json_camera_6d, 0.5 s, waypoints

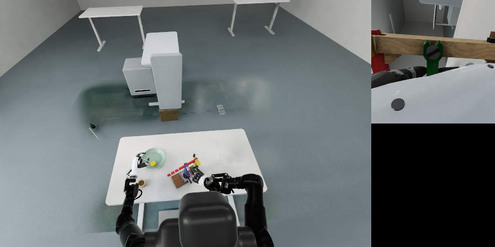R 61 330 1178, -44 -67 60, 10 63 77, 12, tips -26 120 184, -32 160 204, -38 125 157, -59 130 148, -79 136 140. L -290 246 1192, 78 -46 43, -61 -73 31, 42, tips 9 111 197, 11 185 203, 23 127 151, 45 133 146, 66 138 140. Camera 1238, -2 -65 -76
{"right": {"position": [0.061, 0.330, 1.178], "rotation": [0.892, -0.401, 0.209, 0.100, 0.627, 0.772], "gripper": 0.012, "thumb": [-0.026, 0.120, 0.184], "index": [-0.032, 0.160, 0.204], "middle": [-0.038, 0.125, 0.157], "ring": [-0.059, 0.130, 0.148], "little": [-0.079, 0.136, 0.140]}, "left": {"position": [-0.290, 0.246, 1.192], "rotation": [-0.174, 0.499, 0.849, -0.605, -0.734, 0.307], "gripper": 0.042, "thumb": [0.009, 0.111, 0.197], "index": [0.011, 0.185, 0.203], "middle": [0.023, 0.127, 0.151], "ring": [0.045, 0.133, 0.146], "little": [0.066, 0.138, 0.140]}}

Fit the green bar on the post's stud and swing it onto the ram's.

{"right": {"position": [0.060, 0.332, 1.180], "rotation": [0.884, -0.441, 0.153, 0.159, 0.592, 0.790], "gripper": 0.000, "thumb": [-0.026, 0.120, 0.184], "index": [-0.032, 0.160, 0.204], "middle": [-0.038, 0.125, 0.157], "ring": [-0.059, 0.130, 0.148], "little": [-0.079, 0.136, 0.140]}, "left": {"position": [-0.290, 0.246, 1.192], "rotation": [-0.173, 0.498, 0.849, -0.605, -0.734, 0.307], "gripper": 0.045, "thumb": [0.009, 0.111, 0.197], "index": [0.011, 0.185, 0.203], "middle": [0.023, 0.127, 0.151], "ring": [0.045, 0.133, 0.146], "little": [0.066, 0.138, 0.140]}}
